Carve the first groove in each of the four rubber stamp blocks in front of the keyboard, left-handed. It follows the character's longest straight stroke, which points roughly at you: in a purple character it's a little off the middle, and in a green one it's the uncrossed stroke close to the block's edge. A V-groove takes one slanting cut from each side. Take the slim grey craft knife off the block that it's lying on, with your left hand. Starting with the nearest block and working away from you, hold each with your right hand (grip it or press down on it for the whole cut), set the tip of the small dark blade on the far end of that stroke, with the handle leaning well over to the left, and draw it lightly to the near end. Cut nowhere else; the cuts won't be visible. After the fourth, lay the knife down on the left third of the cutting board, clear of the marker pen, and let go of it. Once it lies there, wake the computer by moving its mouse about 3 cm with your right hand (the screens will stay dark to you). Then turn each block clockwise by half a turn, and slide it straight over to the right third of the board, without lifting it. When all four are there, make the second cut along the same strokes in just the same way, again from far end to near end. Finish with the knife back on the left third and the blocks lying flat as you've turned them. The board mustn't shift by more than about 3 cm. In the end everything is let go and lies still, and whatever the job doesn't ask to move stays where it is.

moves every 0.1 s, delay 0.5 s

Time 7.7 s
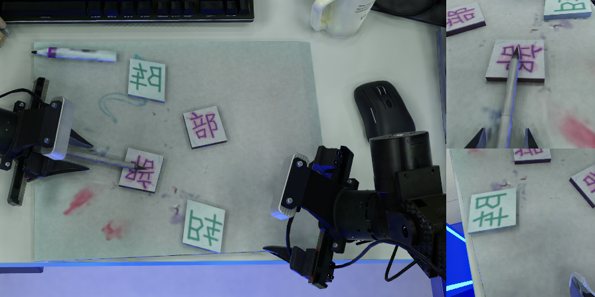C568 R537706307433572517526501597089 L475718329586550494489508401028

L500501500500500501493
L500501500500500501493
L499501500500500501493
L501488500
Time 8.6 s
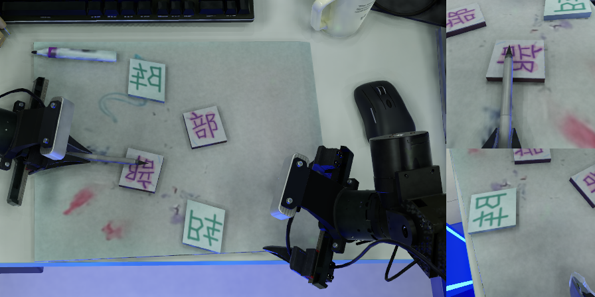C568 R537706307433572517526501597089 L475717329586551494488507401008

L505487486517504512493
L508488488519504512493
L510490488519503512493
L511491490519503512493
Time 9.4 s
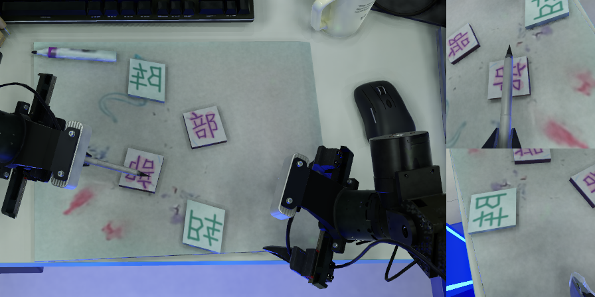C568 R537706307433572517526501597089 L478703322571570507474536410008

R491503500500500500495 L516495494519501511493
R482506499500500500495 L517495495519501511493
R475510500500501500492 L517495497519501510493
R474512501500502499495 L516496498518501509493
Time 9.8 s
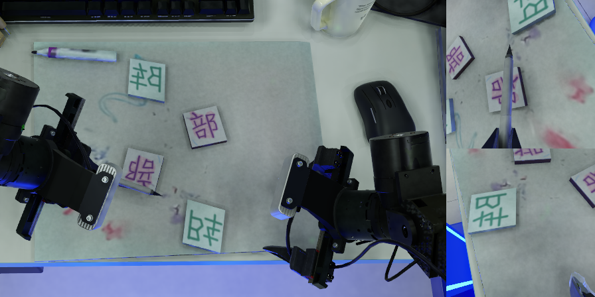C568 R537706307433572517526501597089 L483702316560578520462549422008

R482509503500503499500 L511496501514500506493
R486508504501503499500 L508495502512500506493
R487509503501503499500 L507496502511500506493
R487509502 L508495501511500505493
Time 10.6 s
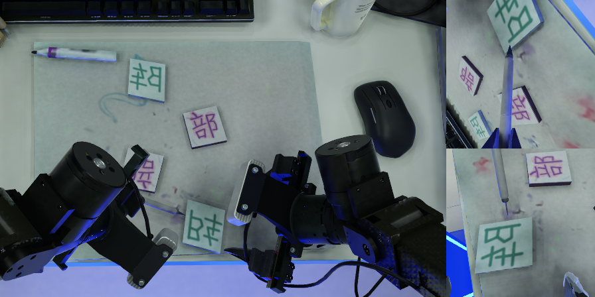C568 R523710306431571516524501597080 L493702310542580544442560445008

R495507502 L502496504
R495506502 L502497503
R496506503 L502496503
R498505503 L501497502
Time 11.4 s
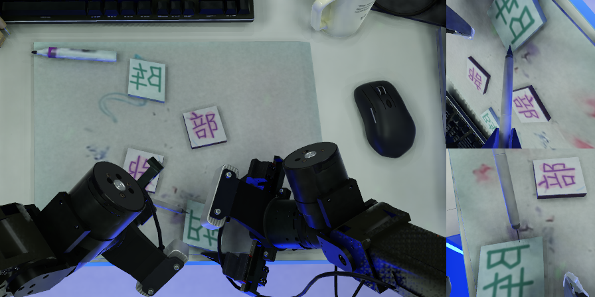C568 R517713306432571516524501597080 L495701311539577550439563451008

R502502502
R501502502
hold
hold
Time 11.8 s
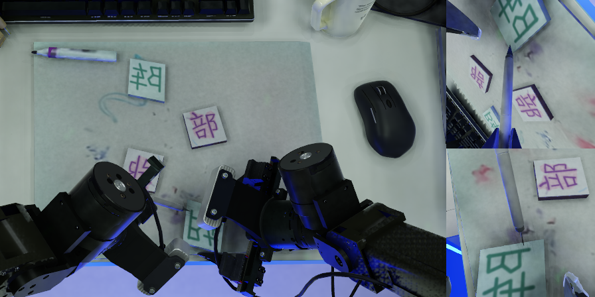C568 R517714306432571516524501597080 L495700311539577551439563452008

hold
hold
R499506499 L500500501
R498512499 L500501501
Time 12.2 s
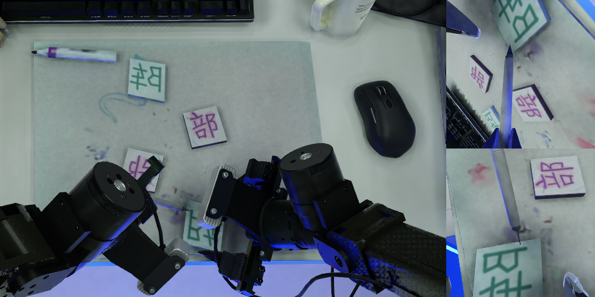C568 R517714306432572518526500597080 L495700311539577551439563452008

R498514499500499500500 L501502502
R498511501 L500503502
R498506501 L500503502
R499501501 L500503501
L500503501
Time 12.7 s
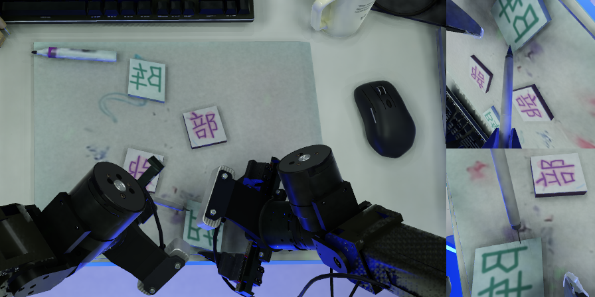C568 R517716306433572517526501597080 L495700311539576551440563452008

L500503501
L500504501
L500504500
R500500500500500500468 L500505500
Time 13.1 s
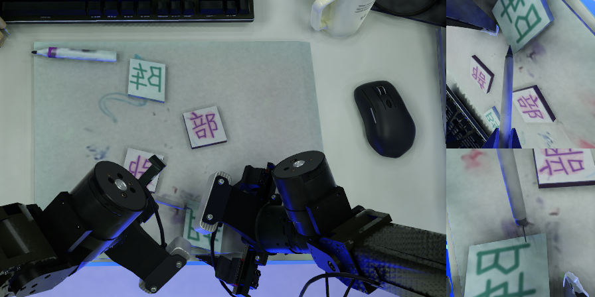C568 R516719306433572517525501597080 L495701311539576551440564452008

R500500499500499500468 L499506499
R500500499500499500480 L498508499
R500500499499500500491 L498510499
R499500499499500500491 L498508499
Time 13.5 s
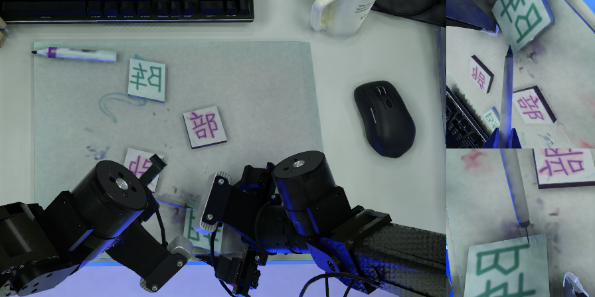C568 R516719306433572517525501597080 L496701312539576552440564452008

R500500499499500500492 L499505499
L499502496
L499502493
L498503490
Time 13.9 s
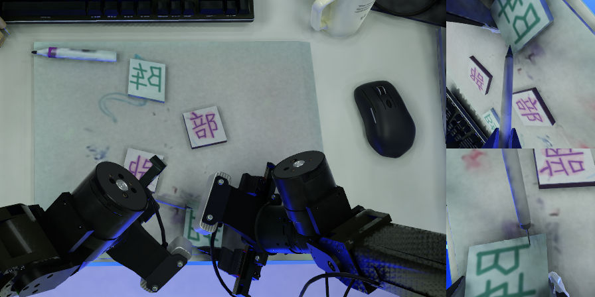C568 R516719306433572517525500597057 L496703312539576552440564452008

L498502488
L497502486
L496502486
L495503486
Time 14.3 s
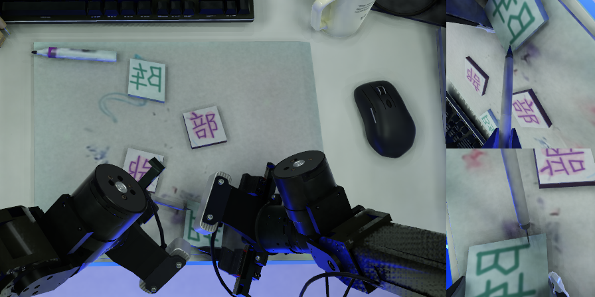C568 R516719306433572517525501597057 L495704311540576552440564452008

L496504487
L496503489
L496503490
L496503493
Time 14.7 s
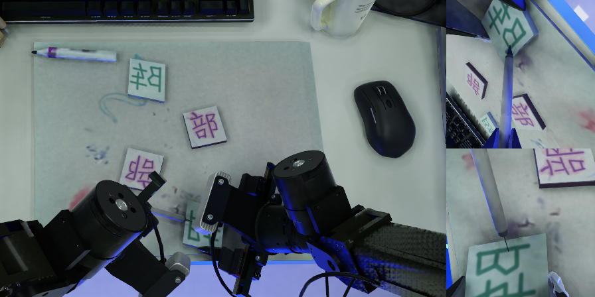C568 R516719306433572517525501597057 L496703307540576552439564453008

L496503496
L497497498
L497492498
L498489499
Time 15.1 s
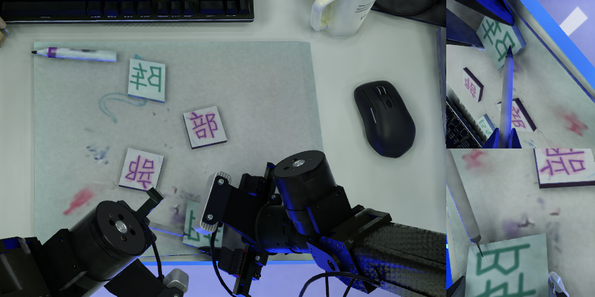C568 R516719306433572517525501597057 L495703303541576551439564453008

L498489499
R500500500500500500520 L498492499
R500499500500500500520 L498495499
R500498501501500500514 L498497499
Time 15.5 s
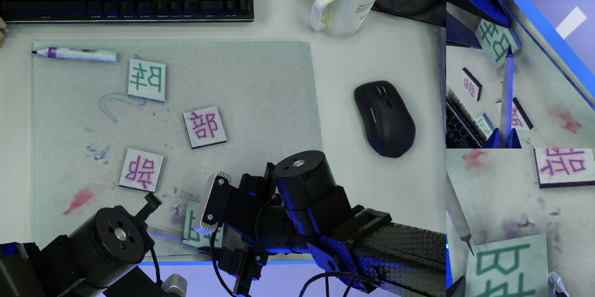C568 R516719306433572517525501597057 L495702302540576551439564453008

R500497502 L498498499
R503485503 L498498500
R506474503
R495479511 L490500512
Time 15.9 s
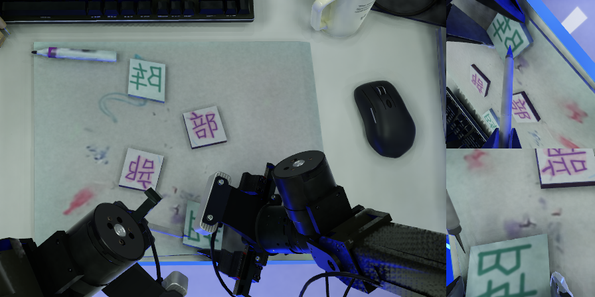C568 R516719305432572516524502597074 L495698302540576551439564453008

R484492516500498499500 L482500525499501500493
R486500512 L486501520
R485500514500498499500 L488503519499504501493
R480501518 L486504523499504500493
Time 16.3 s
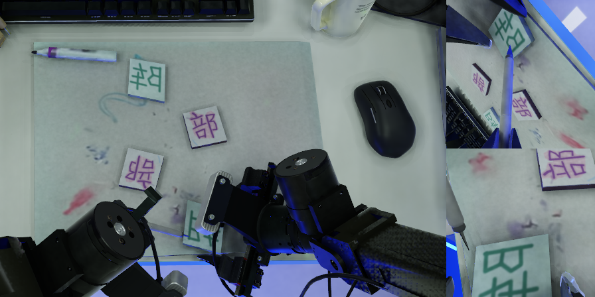C568 R517714306432572517525501597076 L495697302540576551439564453008

R476500523501498500500 L481504531
R478501522502499500495 L485504529500504500493
R480501520502499500495 L489504526500504500493
R483502516 L492503521499504499493
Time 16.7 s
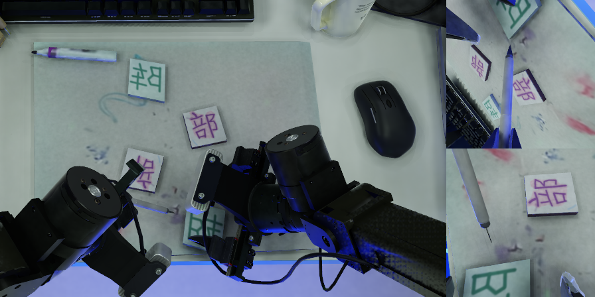C568 R512712311432572514523502597076 L489697310540576551439564452008

R486501514 L494502517499504499493
R491501510 L497502510499503499493
R493500509501500500500 L498503508
R494501509 L498503508
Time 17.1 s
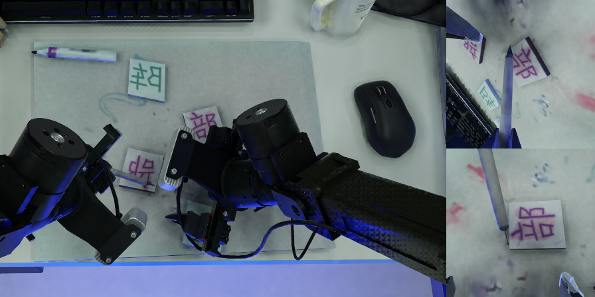C568 R504713318432572513520502598072 L482699321540577550438563453008

R494501508 L497502508500502499493
R494501506501499500500 L498502507
R494500506 L499502506
R493500506 L499502506
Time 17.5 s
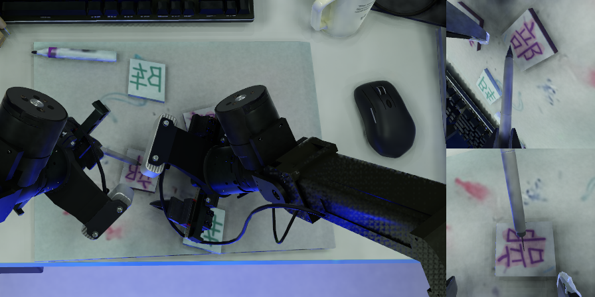C568 R500713321432572512520502598071 L480699326541577549438563454008

R493501505 L499501506499502499493
R495500504 L500501504
R497500502
R498499502 L501502499
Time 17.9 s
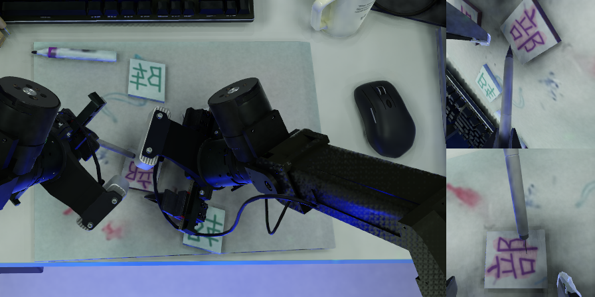C568 R498714324432572512520502598071 L478700329542577549437563455008

R499499502
R499500502
R499500502
R499499502
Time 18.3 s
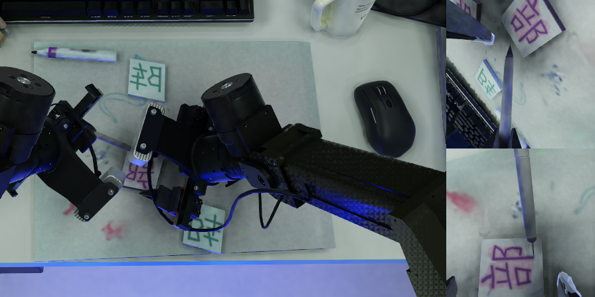C568 R497714324432572512519502598071 L477700331542576549437563455008

R499499502
hold
hold
hold
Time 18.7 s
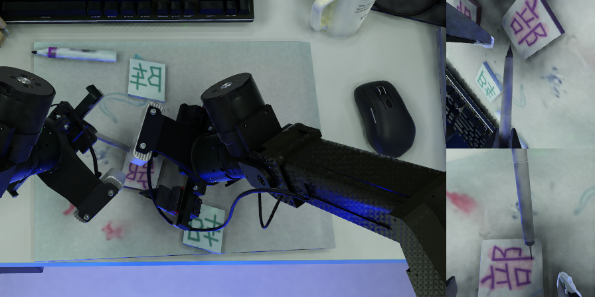C568 R497714324432572512519502598071 L478701331543576548437564455008

hold
R498505500500499499500
R495511500 L499501501
R496513500 L499502501
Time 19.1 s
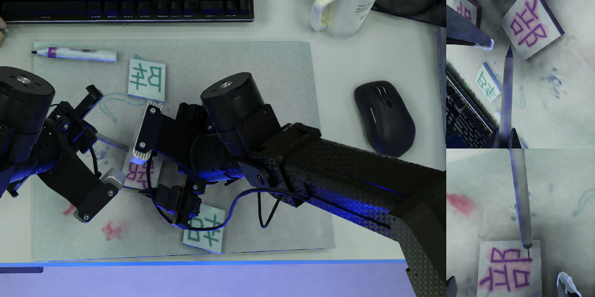C568 R496714325432572512519502598071 L478701331543576548437564455008

R497512500 L499502501
R499507500 L499501501
R500504499 L499502501
L499502501
R501501499 L499502500
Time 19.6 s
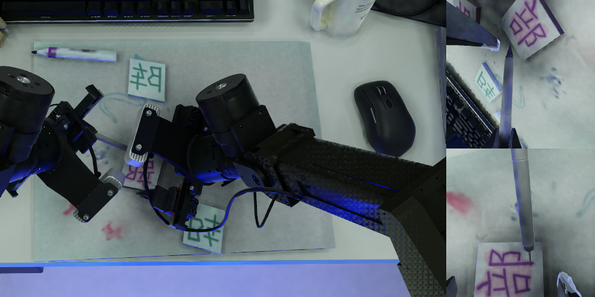C568 R495717325432573511518502598071 L478701331543577547437563455008

R502501499 L499503500
R501501499 L500504499
R501501499500500500472 L500505499
R501501499500500500472 L500505499
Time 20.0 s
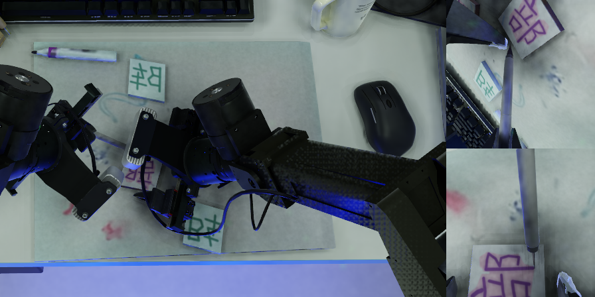C568 R495719325432572512518501598071 L477701332543576548437564455008

R501500500500500500483 L499506499
R500500500500500500491 L499508499
R500500500500500500491 L499506499
R500500500500500500491 L499503499
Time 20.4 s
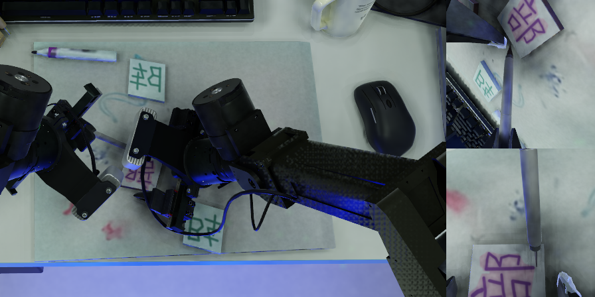C568 R495719325432572512518501598060 L477702332543576548437564455008

L499502496
L498502494
L497502490
L497502487
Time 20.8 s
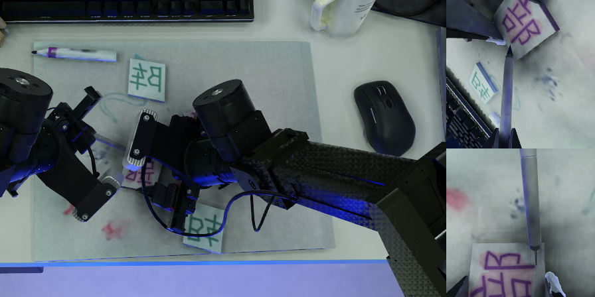C568 R495719325432572512518501598053 L477704332544576548437564455008

L497502486
L497502486
L496502487
L496502487
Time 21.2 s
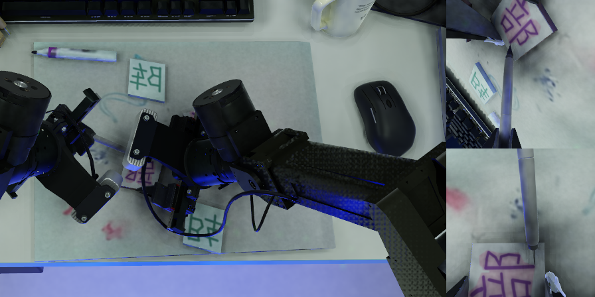C568 R495719325432572512518501598053 L477704331544576548437564456008

L496502489
L496502491
L497502494
L497502496
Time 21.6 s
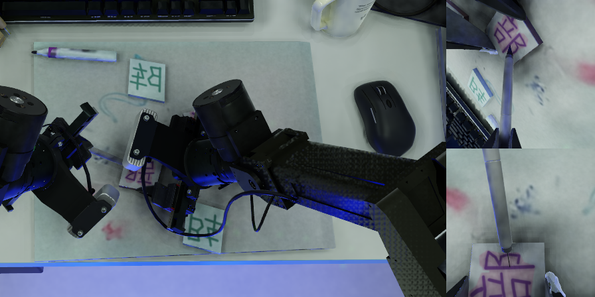C568 R495719325432572512518501598053 L476704326545576548437564457008

L498496497
L498491498
L498488499
L498488499
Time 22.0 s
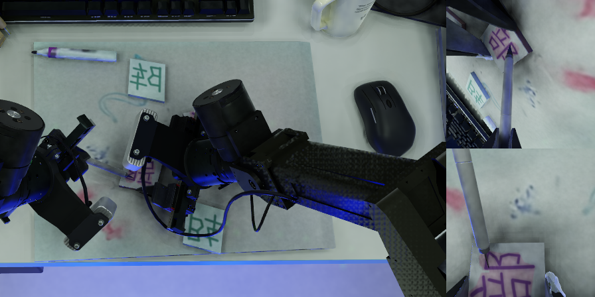C568 R495719325432572512518501598053 L476704323544576548437564456008

R500499500500500500519 L498491499
R500499500500500500519 L498494499
R500498500500500500514 L498496499
R500496500 L498497499
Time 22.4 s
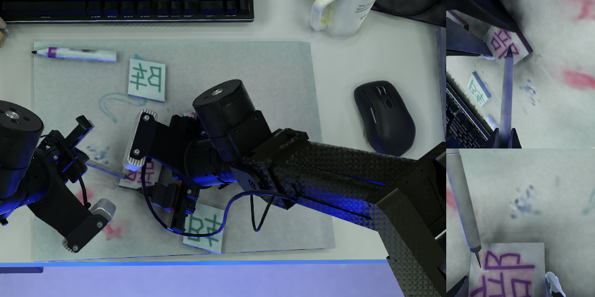C568 R495719325432572512518501598053 L476701323544576548437564456008

R503485500 L499497500
R506473501 L499498500
R514476510501493503500 L509498508500492500493
R522488516500486504500 L519499516500486501493
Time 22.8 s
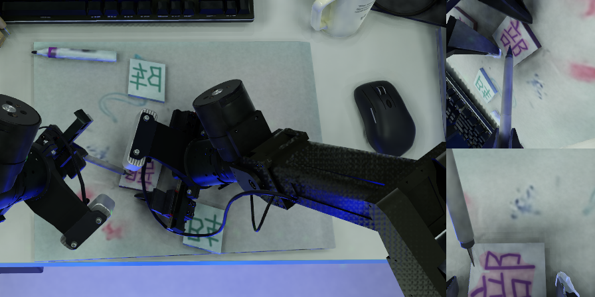C568 R495719325432572512518501598071 L476699323544576547437564456008

R528499518499484504500 L526500523500483500493
R527502515499483504500 L527500525501482500493
R522501512499485504500 L524500523501484500493
R520500510499485504500 L523501520501486500493
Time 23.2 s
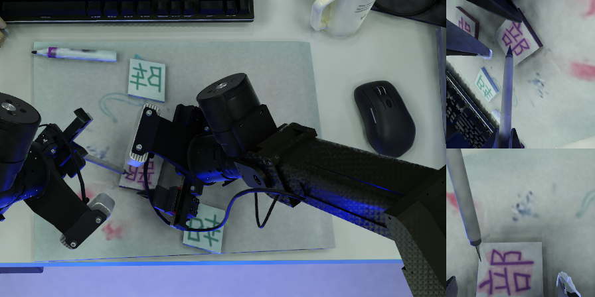C568 R497712326431572511516500599071 L477698323543577548437563455008

R518501509499487504500 L520502518501487500493
R516501506499488504500 L517503514500488500493
R513501504498490504500 L513502511500490500493
R507499501498493503500 L506501507500493500493
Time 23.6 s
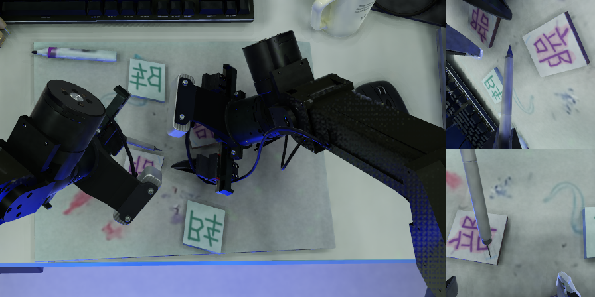C568 R508712335428569499500501600071 L488698332533577555446563444008

R505499500498494503500 L505501505500493501493
R504499501499494504500 L506501504500492501493
R505499501499494504500 L506501503501492501493
R505499500498494503500 L504501503501493501493
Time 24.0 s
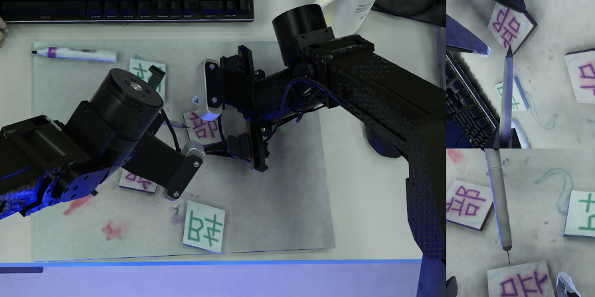C568 R514713341426567489487501599071 L496699338526577559453563438008

R504498500498494503500 L503501503500493501493
R504498499498494503500 L504500503500493501493
R504498499498495503500 L504501503500493501493
R502498499498497503500 L502501502501495501493
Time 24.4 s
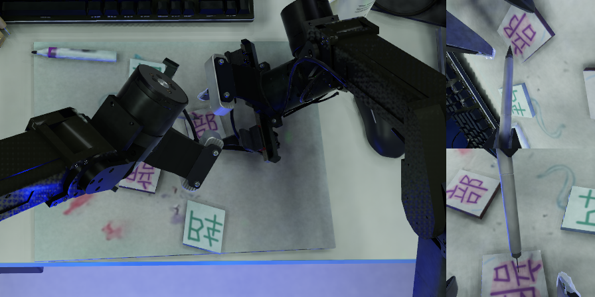C568 R516714342426566484480501598071 L499700339522577560457563435008

R500498497498498503500 L499500501501497501493
R499497497498499503500 L497499500
R498497497 L497498500
R498497498 L497499500
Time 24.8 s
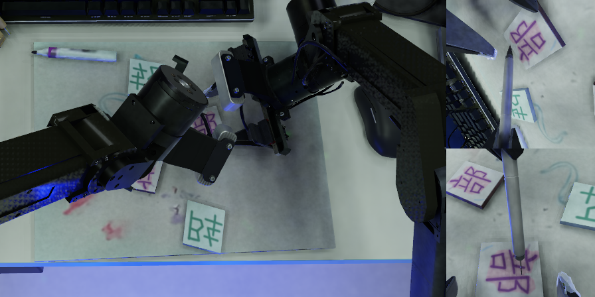C568 R518715343427565479473501596071 L502700341518577561461563433008

R498497498 L498499500
R499498498 L498499500
hold
hold
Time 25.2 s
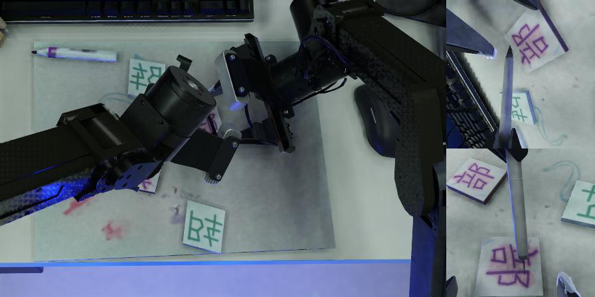C568 R519715343426564478472501596071 L502701341517577561462563432008

hold
hold
R499506500
R498512501 L499500500
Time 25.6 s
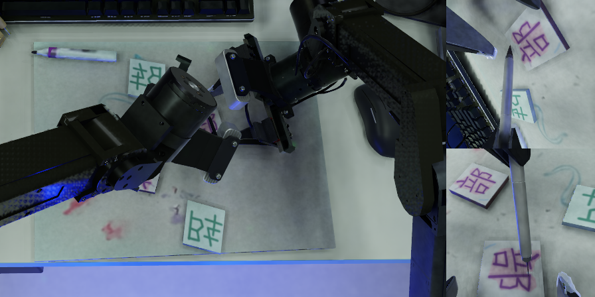C568 R518714343425562477472501596071 L502701341516577562462563432008

R498515501 L500501500
R498515500 L500501500
R499509500 L499501500
R499504501 L500501500
L500500501
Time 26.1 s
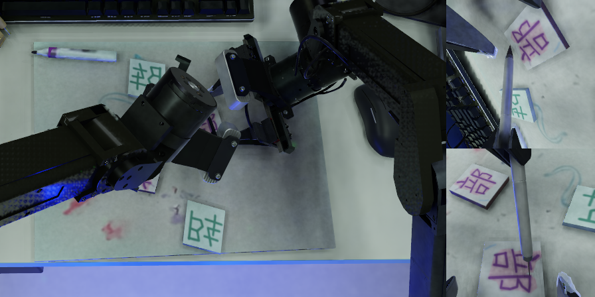C568 R518716343425562477472502596071 L501701341516577562462563432008

L501500502
L501501502
L501502502
R500500501500500499472 L500503501
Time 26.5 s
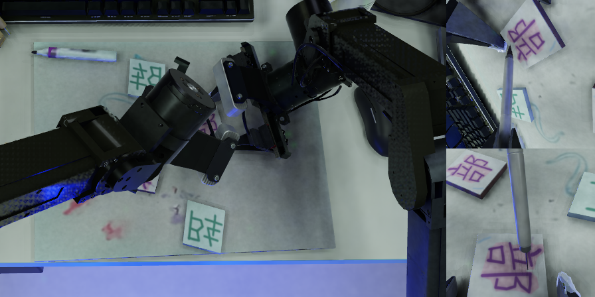C568 R518719343425562477472501596071 L501701340515577562462562432008

R500500500500500499472 L500504501
R500500499500500499483 L500506501
R500500499500500499490 L500507502
R501500500500500499490 L500506502
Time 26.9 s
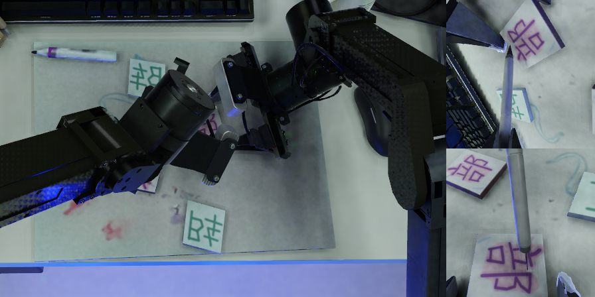C568 R518719343425562477472501596071 L501702340516577562462563432008

R501500500500500499490 L500504501
L501503499
L502503496
L504502493
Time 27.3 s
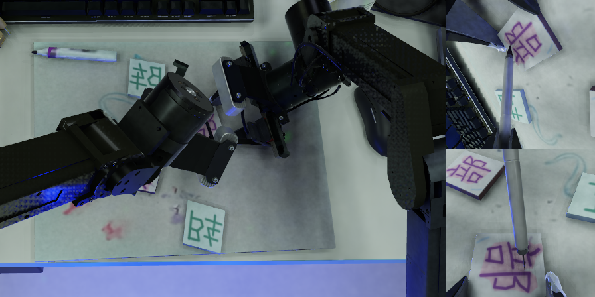C568 R518719343425562477472502596054 L501703340516577562462563432008

L505502489
L505502487
L505502487
L504502487
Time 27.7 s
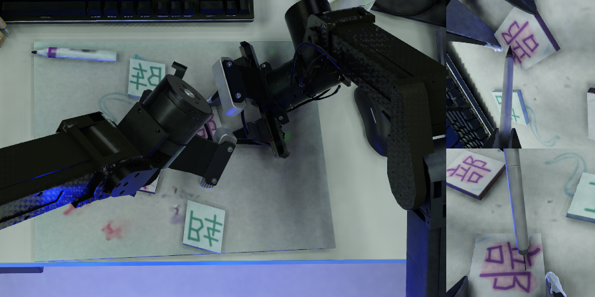C568 R518719343425562477472502596054 L501703340515576563463563432008

L504502487
L503502489
L502502491
L501502494
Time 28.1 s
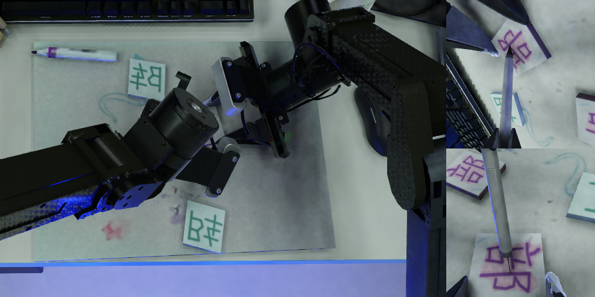C568 R518719343425562477472502596054 L502704336516576563463564433008

L501502496
L500497498
L500491498
L501487499
